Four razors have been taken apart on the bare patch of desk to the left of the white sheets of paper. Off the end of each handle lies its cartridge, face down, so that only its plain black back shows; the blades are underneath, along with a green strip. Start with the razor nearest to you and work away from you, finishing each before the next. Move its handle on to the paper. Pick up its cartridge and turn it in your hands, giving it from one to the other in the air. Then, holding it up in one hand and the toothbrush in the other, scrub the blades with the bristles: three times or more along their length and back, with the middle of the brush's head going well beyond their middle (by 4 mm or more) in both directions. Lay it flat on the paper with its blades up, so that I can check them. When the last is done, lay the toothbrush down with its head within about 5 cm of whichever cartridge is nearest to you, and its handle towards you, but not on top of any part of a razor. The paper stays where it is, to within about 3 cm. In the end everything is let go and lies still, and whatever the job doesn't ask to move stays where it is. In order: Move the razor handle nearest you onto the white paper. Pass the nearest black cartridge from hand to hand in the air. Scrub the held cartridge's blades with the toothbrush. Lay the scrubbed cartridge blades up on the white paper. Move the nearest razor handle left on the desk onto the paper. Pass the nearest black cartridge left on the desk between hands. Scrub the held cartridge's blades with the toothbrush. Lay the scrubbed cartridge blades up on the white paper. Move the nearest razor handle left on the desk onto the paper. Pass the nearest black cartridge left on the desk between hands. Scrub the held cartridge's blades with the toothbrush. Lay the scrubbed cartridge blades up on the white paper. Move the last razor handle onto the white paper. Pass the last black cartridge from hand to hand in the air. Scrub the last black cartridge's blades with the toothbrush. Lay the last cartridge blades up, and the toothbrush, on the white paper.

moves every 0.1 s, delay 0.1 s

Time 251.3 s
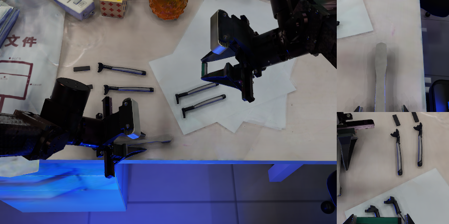C564 R527641340424565504506500600037 L499675317583555509512499401022

L499501500500500501486
L499501500500500501491
L499501500500500501491
L499501500500500501491
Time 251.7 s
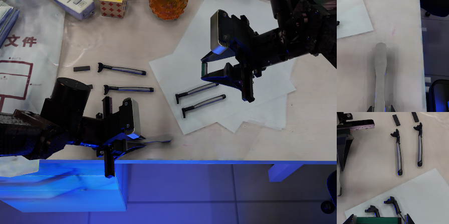C564 R527641340424565504506500600037 L499675317583555509512499401010

L499494500
L498487500
L498472503
L499458506500503498491
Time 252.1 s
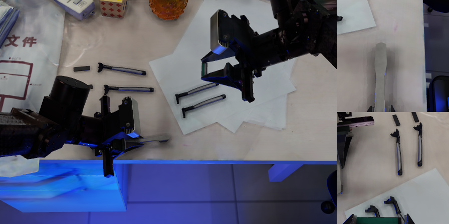C564 R527641340424565504506500600037 L497673317580559510513499401010

L501450517500506498491
L502450523499509498491
L503450526499510498491
L503452525498511499491
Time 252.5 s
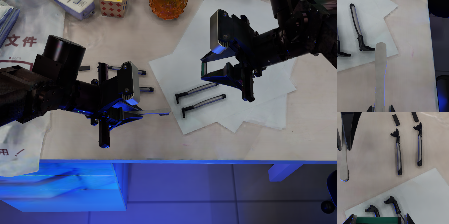C564 R527641340424565504506500600037 L497656327580560508509501400010

L504453525498511499491
L505453524498511499491
L511463516498509498491
L518471509498506497491
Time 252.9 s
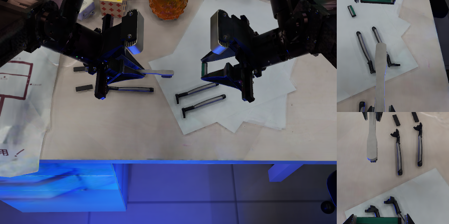C564 R527641340424565504506500600037 L498640340578563500500501400010

L519481503498504496491
L518485501499503496491
L512489499499502496491
L507491498499501496491
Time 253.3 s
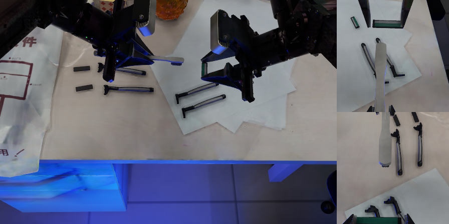C564 R527641340424565504506500600037 L502636343577563497496500400010

L505492498499501496491
L505492499500501496491
L505492499500501496491
L504492499500501496491
